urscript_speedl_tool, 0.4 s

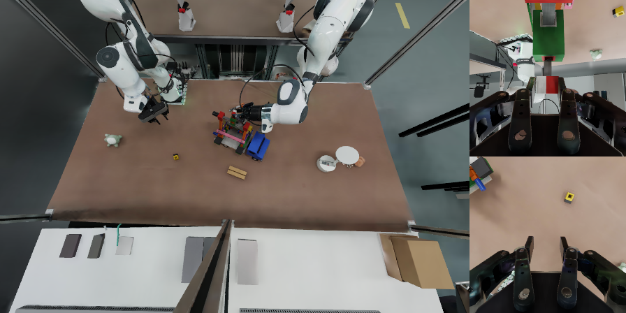R -386 690 433, 2 100 -3, -81 0 -58, 40. L 7 687 473, -77 52 36, -43 -1 -90, 28. Camera 1053, 0 95 31, 100 0 0

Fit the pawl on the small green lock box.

speedl(in_tool([0.000, 0.000, 0.000, 0.00, 0.00, 0.00]), a=5) # right
rq_move(134) # right
speedl(in_tool([0.012, -0.001, 0.008, 0.00, 0.00, 0.00]), a=5) # left
rq_move(254) # left
